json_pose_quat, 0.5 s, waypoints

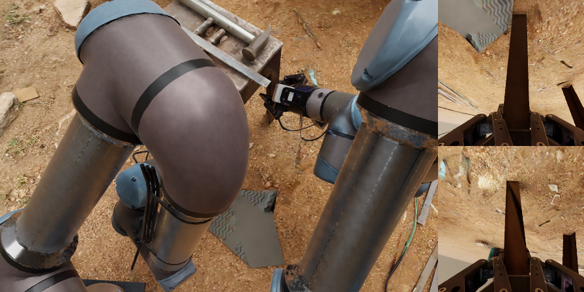R 584 -93 -228, 57 59 -57, -79 58 -18, 38. L 415 11 -223, 58 -55 -60, 63 77 -10, 40. Camera 80 3 529, 40 4 -92, 5 -100 -2
{"right": {"position": [0.584, -0.093, -0.228], "rotation": [0.443, -0.437, 0.771, 0.133], "gripper": 0.038}, "left": {"position": [0.415, 0.011, -0.223], "rotation": [0.404, 0.278, 0.850, -0.193], "gripper": 0.040}}

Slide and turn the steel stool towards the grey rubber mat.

{"right": {"position": [0.595, -0.084, -0.212], "rotation": [0.435, -0.452, 0.767, 0.133], "gripper": 0.000}, "left": {"position": [0.424, 0.017, -0.206], "rotation": [0.410, 0.261, 0.851, -0.199], "gripper": 0.000}}
